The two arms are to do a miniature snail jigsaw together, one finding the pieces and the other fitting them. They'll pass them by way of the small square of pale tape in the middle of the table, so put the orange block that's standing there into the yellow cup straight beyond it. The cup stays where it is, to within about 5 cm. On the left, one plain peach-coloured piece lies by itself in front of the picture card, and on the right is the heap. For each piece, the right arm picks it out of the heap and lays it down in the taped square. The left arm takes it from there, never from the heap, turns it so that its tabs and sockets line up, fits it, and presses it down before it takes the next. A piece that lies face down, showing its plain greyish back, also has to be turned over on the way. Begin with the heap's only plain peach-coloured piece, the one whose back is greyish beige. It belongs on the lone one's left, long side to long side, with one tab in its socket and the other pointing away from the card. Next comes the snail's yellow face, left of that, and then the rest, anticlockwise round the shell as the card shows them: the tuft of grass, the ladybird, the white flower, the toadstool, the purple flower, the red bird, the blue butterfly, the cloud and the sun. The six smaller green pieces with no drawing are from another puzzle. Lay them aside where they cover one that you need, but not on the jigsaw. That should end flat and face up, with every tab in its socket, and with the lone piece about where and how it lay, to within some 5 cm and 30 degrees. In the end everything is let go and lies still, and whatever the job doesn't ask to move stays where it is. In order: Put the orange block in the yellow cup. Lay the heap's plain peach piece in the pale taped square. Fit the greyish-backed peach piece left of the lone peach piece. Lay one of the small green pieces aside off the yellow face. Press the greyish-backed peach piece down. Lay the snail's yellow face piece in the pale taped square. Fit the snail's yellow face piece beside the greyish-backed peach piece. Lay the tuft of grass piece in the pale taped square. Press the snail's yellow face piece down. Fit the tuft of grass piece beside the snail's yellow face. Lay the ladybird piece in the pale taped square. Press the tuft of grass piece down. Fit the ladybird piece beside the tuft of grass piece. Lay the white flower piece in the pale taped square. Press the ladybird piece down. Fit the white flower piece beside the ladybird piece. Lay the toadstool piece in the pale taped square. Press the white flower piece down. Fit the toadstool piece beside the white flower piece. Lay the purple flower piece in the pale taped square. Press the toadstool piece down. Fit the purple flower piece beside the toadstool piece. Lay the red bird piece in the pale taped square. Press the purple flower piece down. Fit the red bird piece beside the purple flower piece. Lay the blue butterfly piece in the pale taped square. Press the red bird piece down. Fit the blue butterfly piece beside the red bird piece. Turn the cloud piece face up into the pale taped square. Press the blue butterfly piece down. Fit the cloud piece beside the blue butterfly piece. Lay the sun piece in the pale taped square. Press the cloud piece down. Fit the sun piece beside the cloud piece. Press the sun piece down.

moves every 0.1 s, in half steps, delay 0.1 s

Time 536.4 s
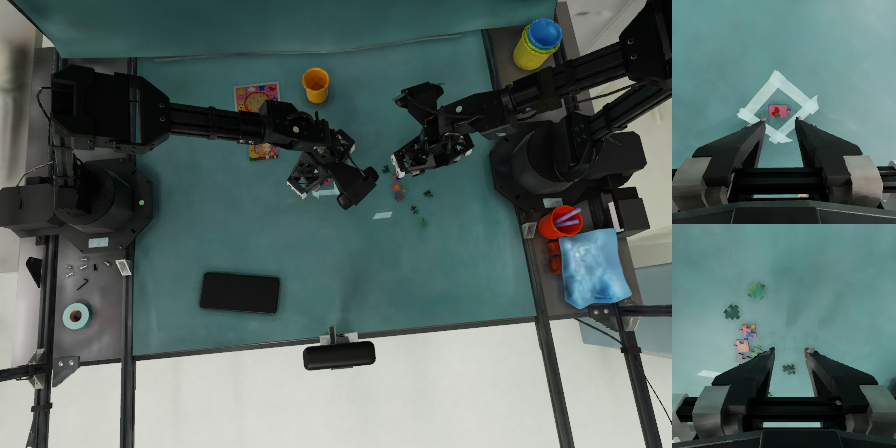C577 R550708325499600499595501532029 L496713323498600500429499429030

L511486489
L511486489
L509488491
L506490494
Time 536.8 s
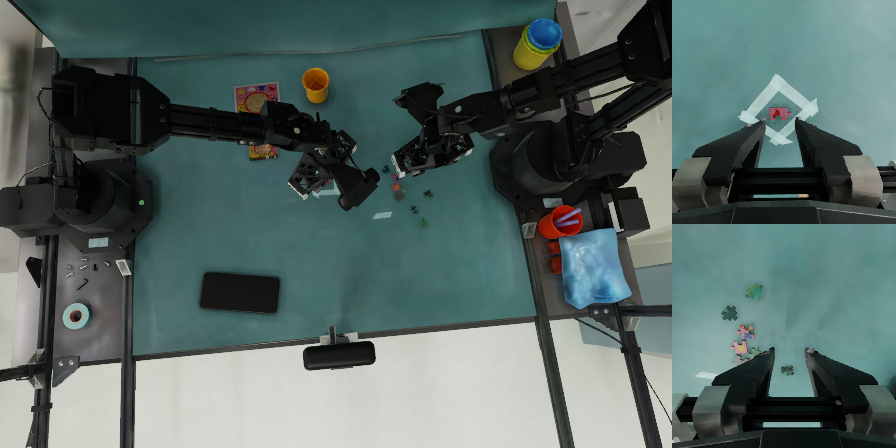C577 R550708325500600499595500532029 L497712322499600500429499430030

L504490498
L502492500
L502492500
L502494502
L502494502
L502494500
L502494500
L502496500
hold
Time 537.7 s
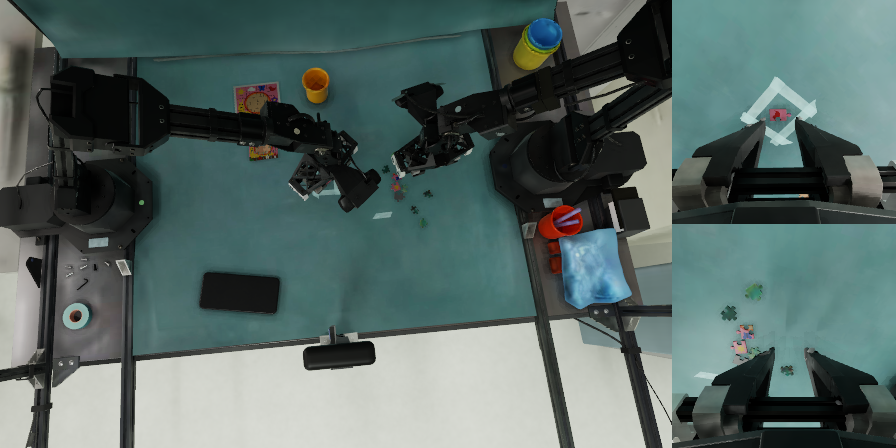C577 R550708325500600499595500532029 L497712321499600500428500430030

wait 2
L504506500500502498500
L508514499500502496500
L506516500
L500516498
L494520500
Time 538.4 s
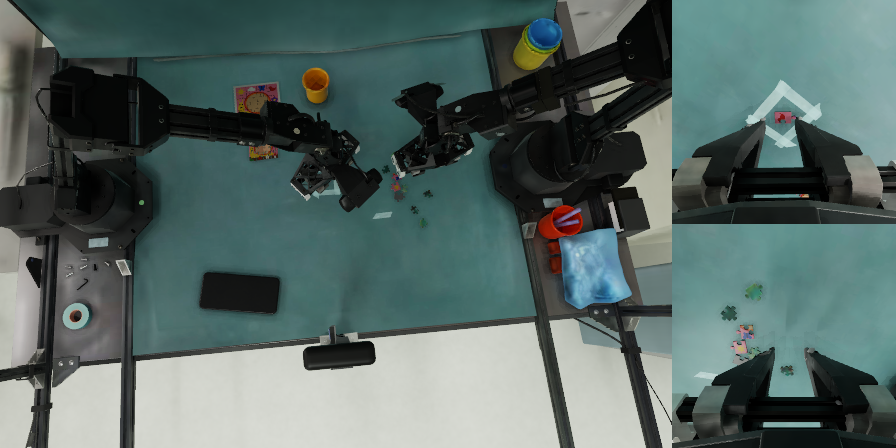C577 R550708325500600499595500532029 L499711322503600500428502431030

L492522497500502504500
L488522499500502506500
L488524497499502508500
L486530497499500508500
